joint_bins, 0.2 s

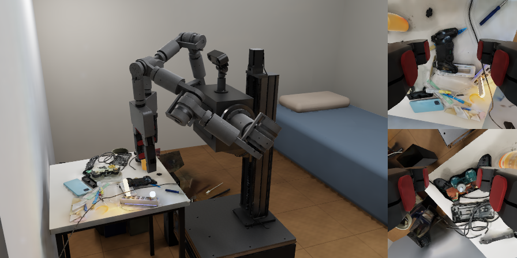R joints 72 104 -61 -91 3 -67 62, 375 -286 77, 0 0 -100, 53 85 0, 106. L joints -37 116 23 -20 -145 108 122, 464 48 127, -7 -9 -99, -11 99 -8, 106. Torso joints 348. Base. Camera 762 1590 861, -31 -89 -34, -95 33 0

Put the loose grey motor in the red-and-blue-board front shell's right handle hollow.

128 128 128 128 128 128 128 255 128 128 128 128 128 128 128 255 128 136 127 128
